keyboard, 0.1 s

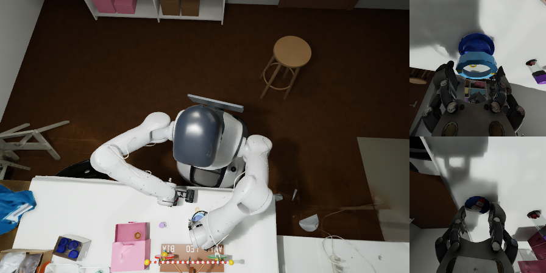R -179 1328 83, 0 100 0, -12 0 -99, 55. L -34 1281 -38, -10 97 21, -93 -2 -36, 86. Camera 1340, 0 95 32, 100 0 0

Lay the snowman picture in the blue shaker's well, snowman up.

R> x41 L> x40
